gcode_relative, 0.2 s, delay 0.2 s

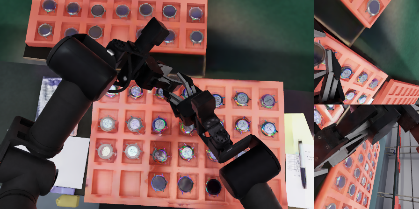R 472 7 147, 75 59 -29, 62 -79 0, 42. L 482 11 156, 12 -69 -71, -77 -51 37, 53. Camera 212 23 948, 24 2 -97, 10 -99 0

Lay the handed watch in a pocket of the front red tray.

T1 G91 G1 X-8.7 Y-8.7 Z0.1 A0.0 B0.0 C0.0 S28.5
T2 G91 G1 X8.5 Y15.0 Z15.8 A0.5 B-1.1 C0.8 S48.2
